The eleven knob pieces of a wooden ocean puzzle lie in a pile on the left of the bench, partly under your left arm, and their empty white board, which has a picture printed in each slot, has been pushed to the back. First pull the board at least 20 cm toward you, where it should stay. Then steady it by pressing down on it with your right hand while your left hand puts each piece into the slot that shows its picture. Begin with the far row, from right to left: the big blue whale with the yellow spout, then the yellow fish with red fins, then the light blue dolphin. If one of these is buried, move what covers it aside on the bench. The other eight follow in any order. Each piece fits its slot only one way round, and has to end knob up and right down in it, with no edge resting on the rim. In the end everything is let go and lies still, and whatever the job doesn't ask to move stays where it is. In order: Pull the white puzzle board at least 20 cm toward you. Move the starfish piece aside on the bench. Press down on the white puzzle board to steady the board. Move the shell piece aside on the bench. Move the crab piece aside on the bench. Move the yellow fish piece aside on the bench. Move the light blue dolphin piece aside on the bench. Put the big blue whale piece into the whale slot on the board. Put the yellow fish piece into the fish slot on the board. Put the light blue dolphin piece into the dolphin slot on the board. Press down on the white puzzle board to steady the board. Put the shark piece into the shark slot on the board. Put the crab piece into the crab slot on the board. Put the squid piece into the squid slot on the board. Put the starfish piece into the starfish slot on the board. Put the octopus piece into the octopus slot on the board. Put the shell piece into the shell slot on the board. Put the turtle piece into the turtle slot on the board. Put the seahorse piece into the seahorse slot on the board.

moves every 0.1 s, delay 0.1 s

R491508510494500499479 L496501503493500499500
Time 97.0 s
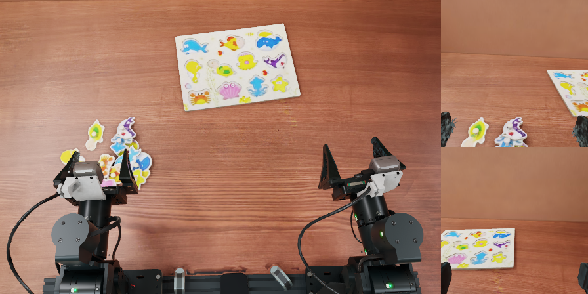C571 R559668312484501599599504516092 L440675310496511599600500504092

R483515520487500498479 L492501505485500499500
R487517517487501498490 L494496504488500499500
R491510519490505498500 L498481505494502499500
R488500523495505499500 L498479505494502500500
R483507526491504499500 L496482506491502500500
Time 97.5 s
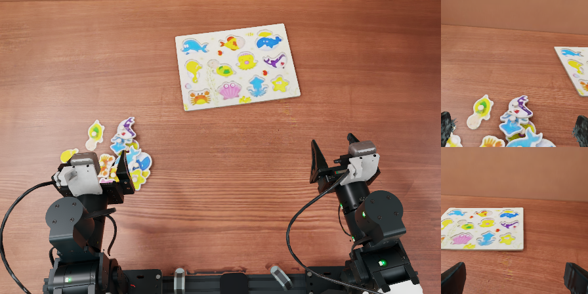C571 R552676318480517597598504520072 L438681311494531595600498506092

R483512528489505499500 L495481507490502500500
R482508530490505500500 L495481507490502500500
R482504529492505501500 L496480508492502500500
R481505529492504501500 L496481509491502501500
R478505530491504501500 L495482509490502500500
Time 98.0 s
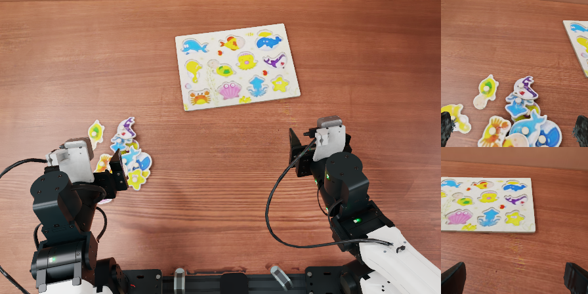C571 R543687328483539591598502518072 L435681312495551586600497508092

R480502527493503501500 L494481509492501501500
R479505527491503501500 L494481509491501501500
R478509529489503501500 L493481509489501500500
R480505525492503501500 L493481510493501501500
R479506525491503501500 L492482511492500501500
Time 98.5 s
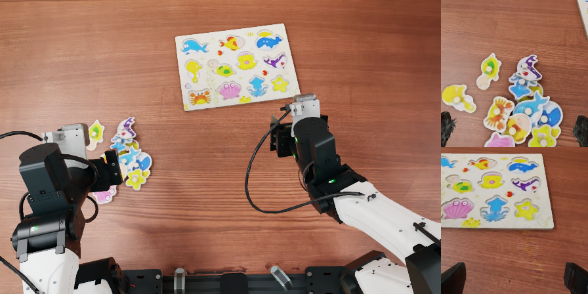C571 R535694338486555582599501516072 L434681312497570571600497508092

R476508527488502500500 L492483510488500501500
R481504522492502501500 L492483511493500501500
R479503522492502502500 L490483512493499502500
R477507523488501501500 L490485508489499502500
R472511528485501501500 L488483511486498502500
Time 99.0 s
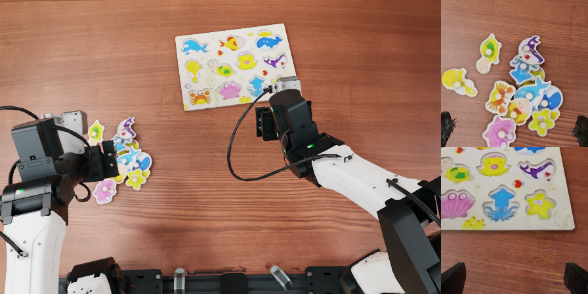C571 R529700345490570571599500513072 L433681313500584554600495508092

R471510527485501501500 L488485512485498503500
R472509525485501501500 L488485512484499503500
R472509524485501502500 L489485512485499503500
R474508523485501502500 L491487512492499503500
R476508521485501502500 L493488512499500503500
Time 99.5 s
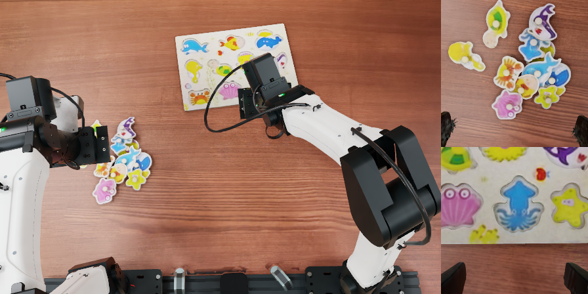C571 R522706354495587549599499512072 L430681313500596527599497512092

R481504516491501502500 L496488509503500503500
R483504515491501502500 L497488509503500503500
R486505512489501501500 L497489508503500502500
R487505513491501501500 L497489508503500502500
R488505512491501501500 L497492506503500502500
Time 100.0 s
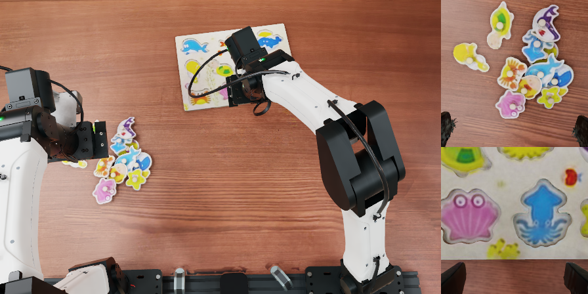C571 R516709359497595532599499512072 L429679315498597526599499512092

R490504510491501501500 L498496503
R489504511491501501500 L499498502
R491505509493501501500 L500498502
R492506510492502501500 L500499502
R494506509489502500500
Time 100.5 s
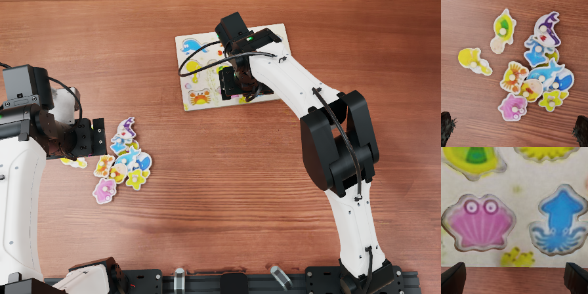C571 R512710360499598518599499513072 L429678315497596527599500512092

R494506510490502501500
R496506509495502502500
R498504507
R499501504
R500501504
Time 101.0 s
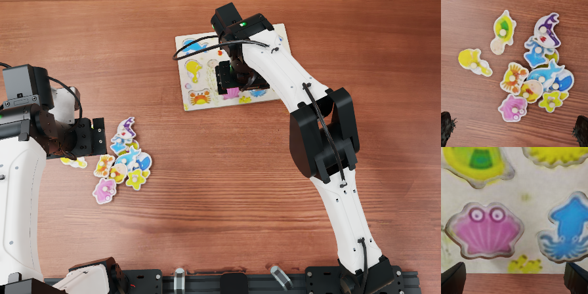C571 R511711362499600509599499513072 L429678316497596527599500512092

R501503503
R501504502
R501503501
hold
hold
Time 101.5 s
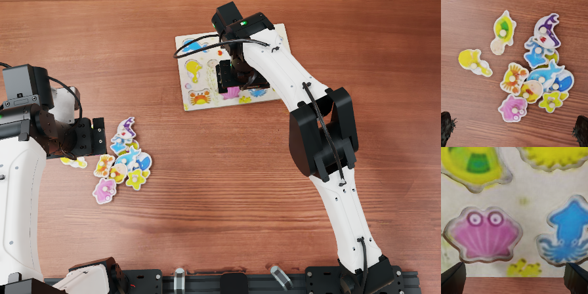C571 R511712363499600508599500512072 L429678316497596528599500512092

hold
hold
hold
R503505501500502500500 L508512498500500500460
R505510503500503500500 L515524496501501500460
R506518501499503499500 L520536489499500499460
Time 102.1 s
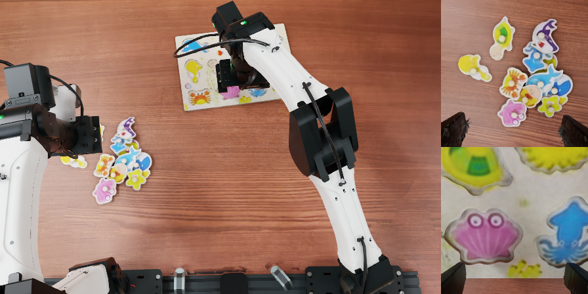C571 R511712364499600508599500511072 L430678318497595531599500510062

R504524499 L520540482497498499474
R503527495 L519537483498498500487
R502525493 L518536484499497500500
R502519494 L515534484499497500500
R501515494 L513533484498496500500
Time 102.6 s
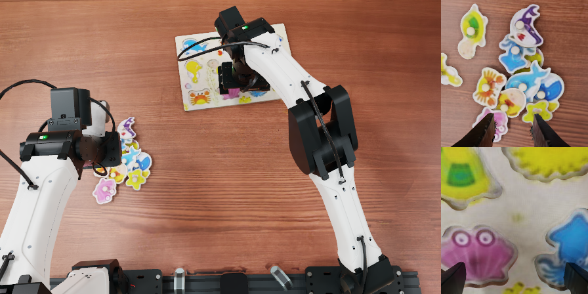C571 R512718365499600509600500508072 L439692316498594533600500507028

R500508485 L512530484498497501500
R499504475 L511529485499497501500
R498502461498501499500 L508526485499497501500
R498500450496501498500 L506523486498497501500
R495498453496501498500 L503518487498497501500
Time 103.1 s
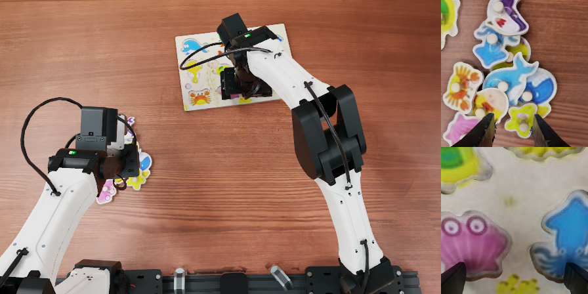C571 R513718360499599510600500507072 L445701314497594535600500506028

R492498453 L502517488498497501500
R491499452 L502518487498497501500
R492499452 L502518487498498501500
R491499449498501501500 L501517487498498501500
R492500449 L501517487498498501500
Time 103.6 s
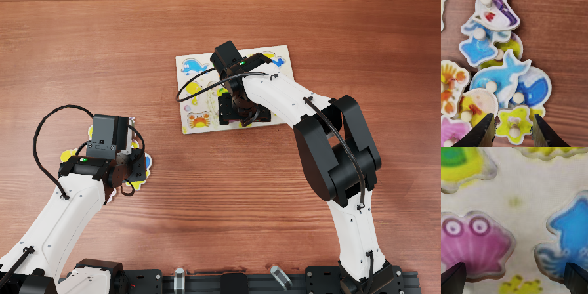C571 R512718344501600509600498505072 L447705314497593537600501507028

R493500454 L500516487497498501500
R493500453 L499513487497498501500
R493501451 L497511488497498501500
R495501458 L497511488496498501500
R495501457498501500500 L497510489496498501500
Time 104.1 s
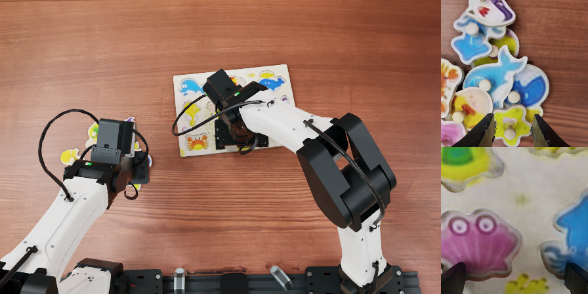C571 R510718329501600509600498505072 L449707313497592538600501507028

R496502455 L497510489497498501500
R495502449 L497508491497499501500
R495502448498501500500 L498505494
R497503452
R499503454498502500500
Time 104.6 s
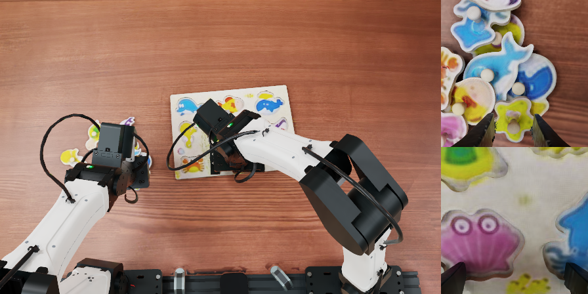C571 R507718314501600509600498503072 L448709311495593536600502508028

R499503458
R500503460
R501503470
R502503472498501500500
R502503473
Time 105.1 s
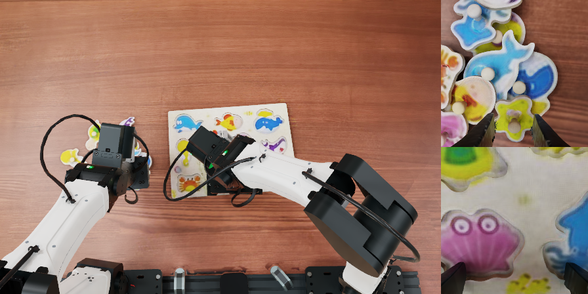C571 R506718304501600509600498501072 L448709310495593535600502508028

R502503473
R502504474
R503504477498500500500
R503504477
R504504478
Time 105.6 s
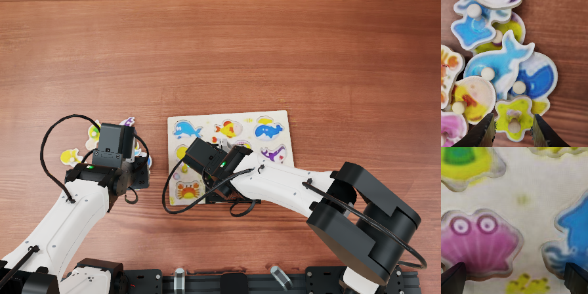C571 R505718299502600509600498499072 L448709310495593535600502508028

R504504478
R503504477497500500500
R503504478497500500500
R504504480497499500500
R505504482497499500500
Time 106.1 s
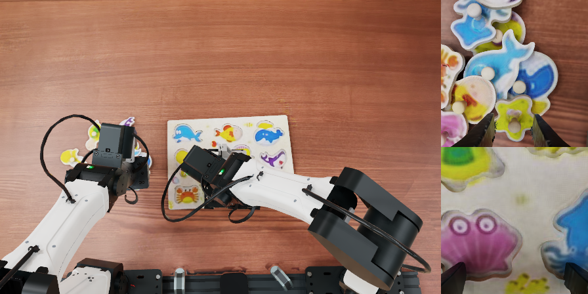C571 R505718296502600510600498498072 L448709310495594535600502508028

R505504484497499500500
R505504484497499500500
R505504484497498500500
R504504484497498500500
R505504484497498500500
R505504485497498500500
R501498493499499501500 L502502499499499500500
R496492505502500502500 L504504497
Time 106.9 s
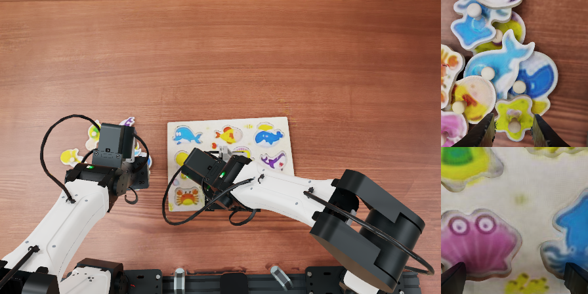C571 R505718295502600510600499498072 L448709310495594535600502508028

R492478508505501507500 L503510495496499500500
R487464511508500512500 L501515493493499500500
R486462510508500512500 L500514495493499501500
R503466509510493512460 L500515494493499501500
R521475507511486510460 L500515493493499501500
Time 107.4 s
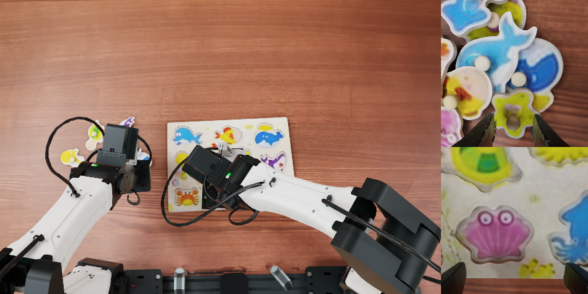C571 R502711296492599513600508498060 L448713308495595529600503508028

R530483504511483507460 L500512495494499501500
R527489503510482504468 L500507497496499500500
R523494502509482502482 L501503499
R522496502508482501500 L501502500
R521496502508482501500 L501502501
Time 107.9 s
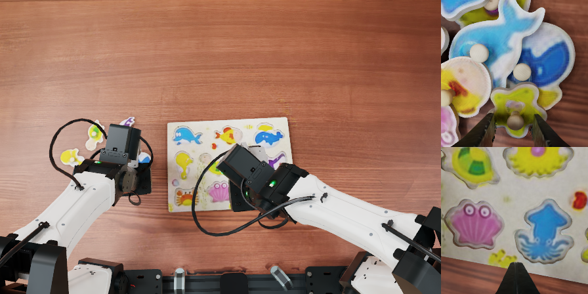C571 R512707296481596520598516515000 L448715306494597524600504508028

R519496502509482501500 L501502501
R519497502509482501500
R519497502509483500500 L501500502
R519497501509483500500 L501499503
R517498501509483500500 L501498503
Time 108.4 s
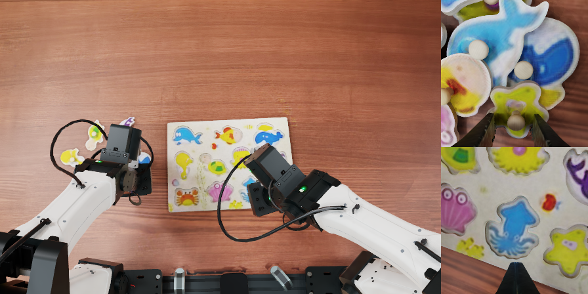C571 R521707296476594523593516533000 L448716306494597523599504509028

R516498501509482500500 L501498503
R516498501509482500500 L501498503
R515498501509482500500 L501498503
R514498501510482500500 L501498503
R513499500510482500500 L501498503
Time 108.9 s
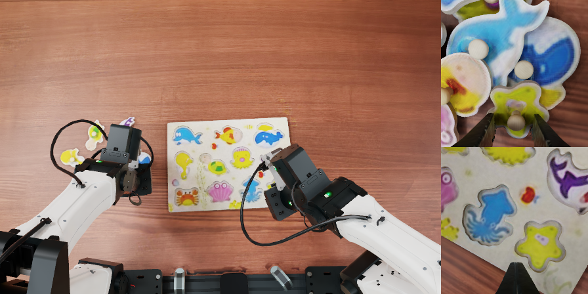C571 R528708296471592525586514549000 L448716306494597523599505509028

R513500500509482499500 L501498503
R515503499510479499500 L501498502
R515505498510477499500
R512504497509478499500
R507504496508478498500
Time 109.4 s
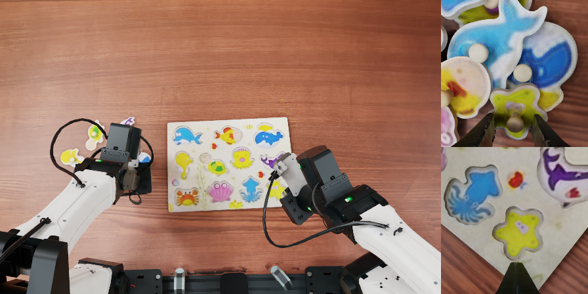C571 R535710296466590526575509565000 L448716306494597523599504509028

R504505496507479498500
R503506496507481498500
R503505497506484498500
R503506497504486498500
R502507497503487497500
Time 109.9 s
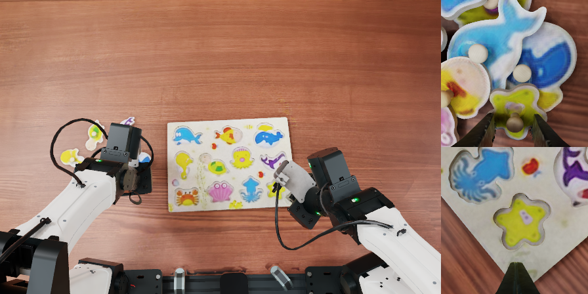C571 R536712294463590523561504579000 L448716306494597523599504509028

R502509495502487496500
R502506496502491497500
R501504498502494499500
R501502499502496500500
R501502499501497500500
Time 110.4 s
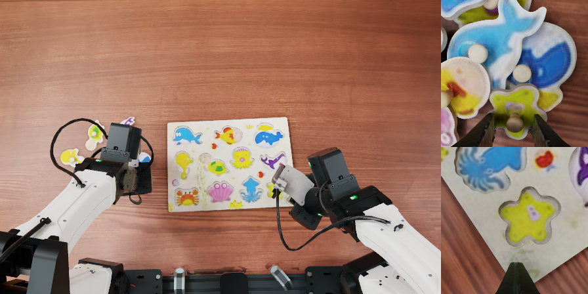C571 R537713293463591520553502585000 L448716306494597523599504509028

R501502499
R501502499
hold
hold
hold
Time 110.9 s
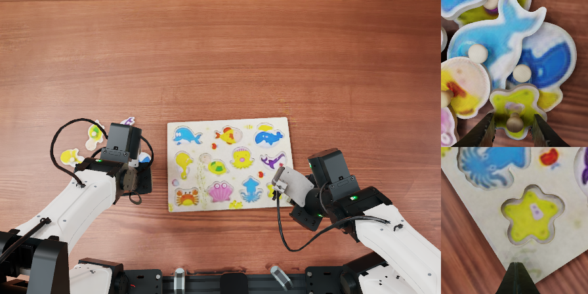C571 R537714293463591520551502586000 L448716306494597523599504509028

hold
hold
R502500502 L500500500501500500472
R504501503 L500500500501500500472
R504502503 L500498500502500500491
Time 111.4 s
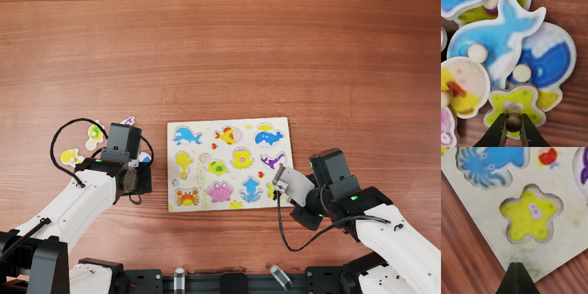C571 R538714293463591520551501586000 L448716306494597523600504509010

R503503502 L500497500503500500491
R502503500 L500495500503500500491
R501502499 L499495499503500499491
L499486503508500499491
L500477507513500498491
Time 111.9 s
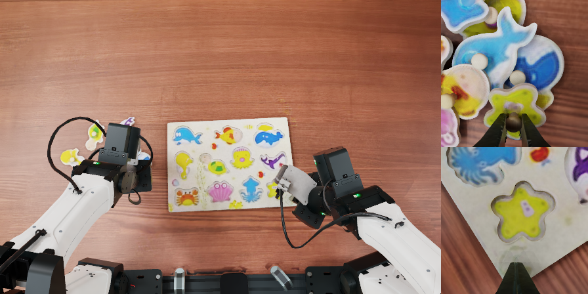C571 R539714294463590521551501586000 L449712308495595530600503509010

L505475502511500497491
L509479496506500496491
L514496486496500496491
L517505485492500496491
L514515486486500497491
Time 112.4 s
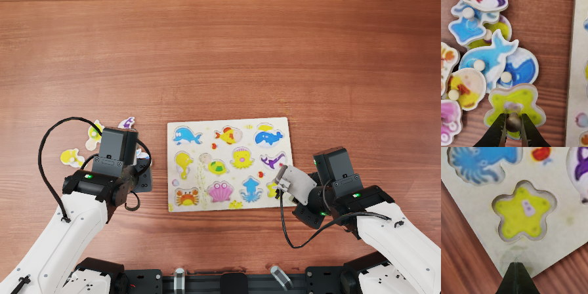C571 R539715294463591520551501586000 L452704308499592538600498508010

L509521487483499498491
L505517491487499499491
L503515492487499499491
L502514493487500499491
L501514494488500499491
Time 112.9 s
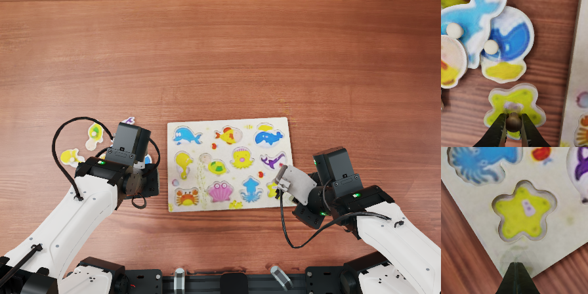C571 R539715294463591520550501586000 L454710303499598520600499508010

L500513493488500499491
L499511495489500499491
L498511495489500499491
L498509496491500499491
L498509495493500499491
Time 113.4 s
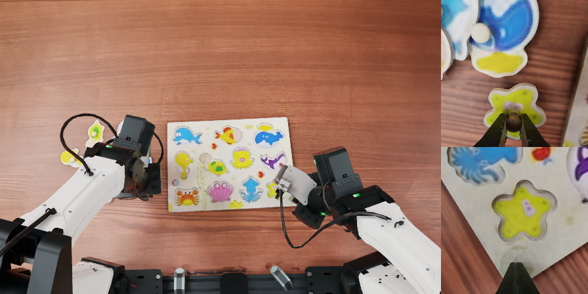C571 R539715294463591520550501586000 L455714301500600506600500509010

L498509495494501500491
L497509495494501500491
L497508496495501500491
L498505497497500500491
L498504498
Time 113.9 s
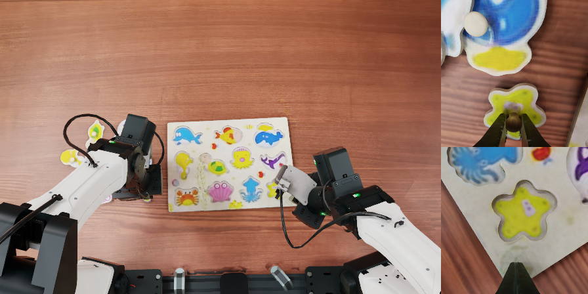C571 R539715294463591520550501586000 L455716300499600500600501509010

L498503498
L498503498
L498503498
L498503498
L498503499
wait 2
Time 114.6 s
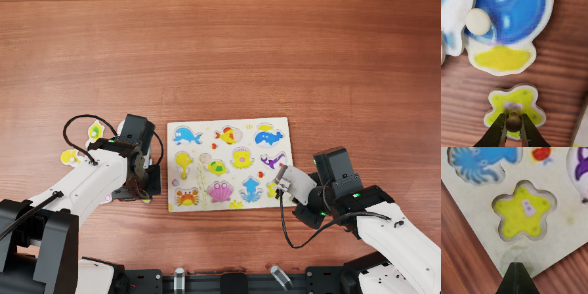C571 R539715294463591520550501586000 L454717299499600499600501509010

hold
hold
R500503500 L501495503503500499527
R500506500 L501490506506500499527
R500507500 L502478512512500497518
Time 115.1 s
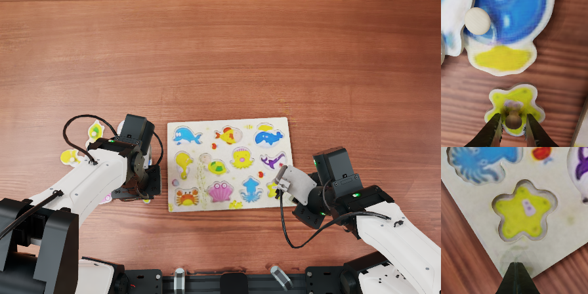C571 R539715294463591520551502586000 L454717299500600499600500509026

R500507500 L503467517517500496500
R501505499 L491468516517499497500
R502505497 L479475512515499499500
R504508494498500497500 L469485507510499501500
R506510492497500496500 L467493501506501502500
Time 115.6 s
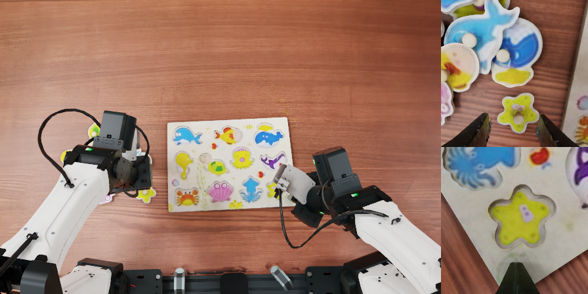C571 R538716295462590521550501586000 L450706306503598519599495512036

R508512489496500495500 L469500498503502502491
R510515487495501494500 L472502496502503501491
R510514488495501494500 L476504496502504500495
R509514488496500495500 L479505496502504499500
R509513488496500495500 L488505495501504499500
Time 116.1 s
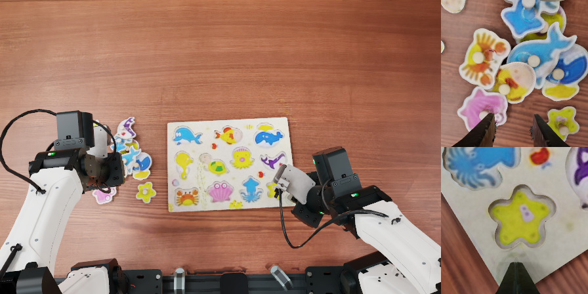C571 R538716295462590521550501586000 L437704307501597524599495515027

R509513488496500495500 L491507494500504498500
R509513488496500495500 L492509494500503498500
R509513488496500495500 L494510494
R509513488496500495500 L498512492498502497500
R509514488495500495500 L500514491497501496500
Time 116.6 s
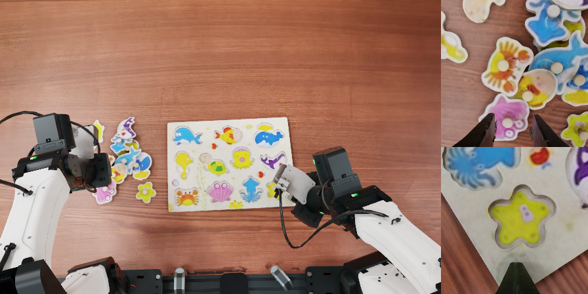C571 R538716295462590521550501586000 L431704308503596526599494513027

R509514488495500495500 L500515491497501496500
R509513488496500495500 L502513491498501497500
R509512489497500495500 L503512491497501497500
R509512489496500495500 L504513491496501498500
R509513488496500495500 L504514491495501498500
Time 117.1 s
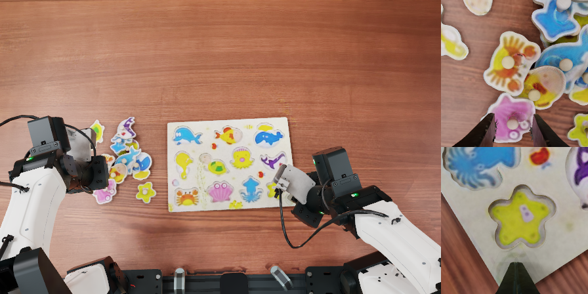C571 R538716295462590521550501586000 L430707307506597524599491513027

R509513488496500495500 L504511492497501498500
R509513488496500495500 L504508493
R509513488496500495500 L504507494
R509513488496500495500 L504507493
R509513488496500495500 L504507493
R509513488496500495500 L504506493
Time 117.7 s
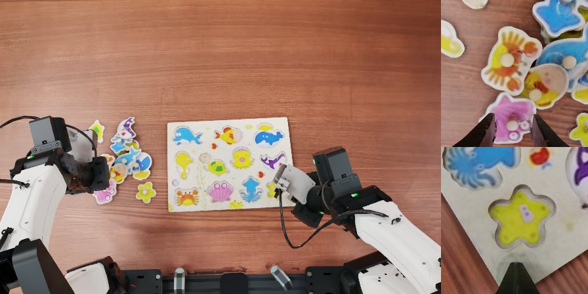C571 R538716295462590521550501586000 L430709306507597522599490513027

R509513488496500495500 L503504495
R509513488496500495500 L501502498
R509514488496500495500
R509514488496500495500
R509514488496500495500
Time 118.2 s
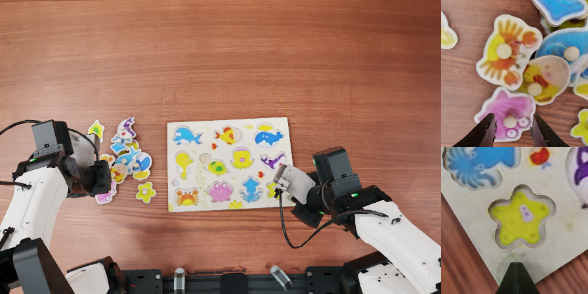C571 R538716295461590521550501586000 L431710304508597521599489513027

R509513488496500495500 L500504497497500500500
R509513488496500495500 L499508495495500499500
R509513488496500495500 L499511494494500499500
R509513488496500495500 L499512493494500499500
R509513488496500494500 L499508495496501499500
R509514488495500494500 L499508495496500499500
R509513488495500495500 L500509495495500499500
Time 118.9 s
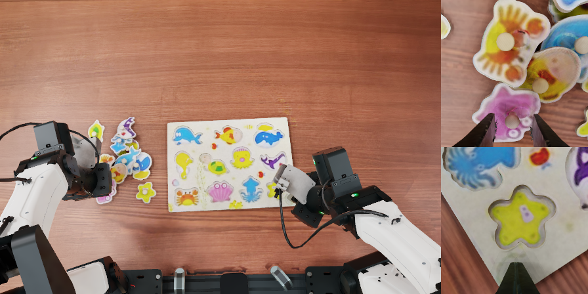C571 R538716295461590521550501586000 L431713303509598516599489513027

R509512488496501495500 L501510495494500499500
R509512489496500495500 L501509495495500499500
R509513488496500495500 L501506497497500499500
R509513488496500495500 L500503498
R509512488496500495500 L500503498
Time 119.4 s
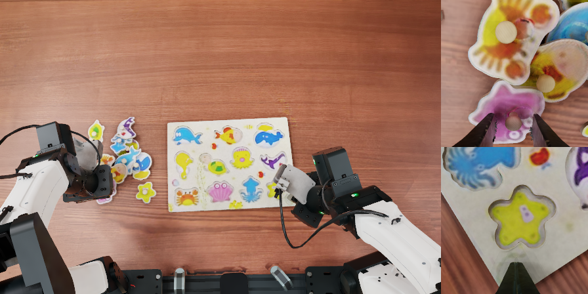C571 R538716295461590521550501586000 L431716301511599511598488513027

R509513488496500495500 L500503498
R509513488496500495500 L500503498
R509513487495500495500 L500503499
R509513488495500495500 L500502499
R509513488496500495500
R509513488496500495500
R509513488496500495500
R509513488496500495500 L500500500499500500473
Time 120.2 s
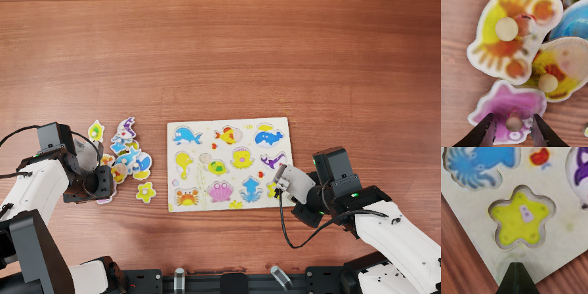C571 R538716295461590521550501586000 L431716301511599510598488513027

R509513488496500495500 L500500500499500500473
R509513488496500494500 L500499501500500501491
R509513488496500494500 L500499501500500501491
R509513488496500495500 L500499501500500501491
R510513488495501495500 L499494504503500501491
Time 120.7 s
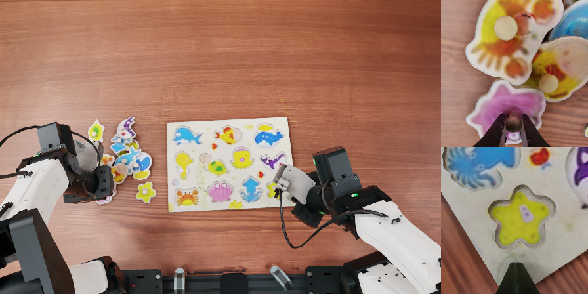C571 R538716295461590521550501586000 L431716301511599510598487513010

R509513487495500495500 L497489506505500502491
R509513488496500495500 L496477512511500504491
R509513488496500495500 L494465517517500506491
R509513488496500495500 L500462515518500507491
R509513488495500495500 L506464508516500507491
R509514488495500495500 L515481497508499505491
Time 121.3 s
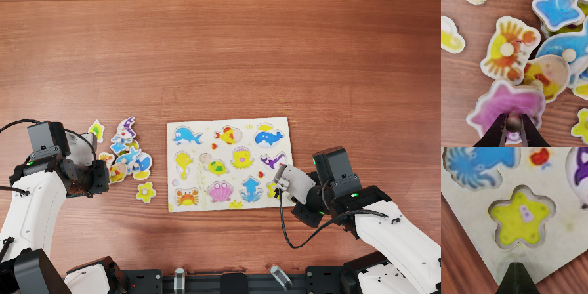C571 R538716295461590521550501586000 L431707305506596527599491511010

R509513488496500495500 L519497487501497503491
R509512489496500495500 L517515480491496501491
R509512489496500495500 L511521480487495501491
R509512488496500495500 L504516487490495501491
R509512489496500495500 L502517487489496502491
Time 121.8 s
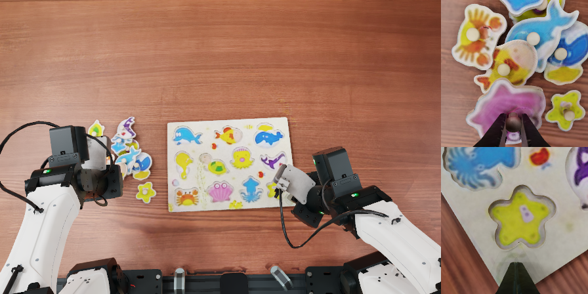C571 R538716295461590521550501586000 L438707302505597524599492510010

R509513488496500494500 L501516488489497503491
R509513488496500494500 L500515488489498503491
R509512489496500495500 L499512490491498503491
R509513488496501495500 L498509493492498504491
R509512488496500495500 L498508494493498504491
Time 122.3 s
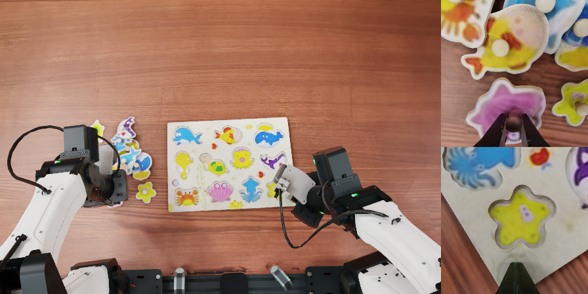C571 R538716295461590521550501586000 L439713298505599510599494512010

R509513488496500495500 L497505496495498504491
R509513487495500495500 L497503498496499503491
R509513487495500495500 L498503498496499503491
R509513488496500495500 L498504498496499502491
R509513488496500495500 L497501501498499502491
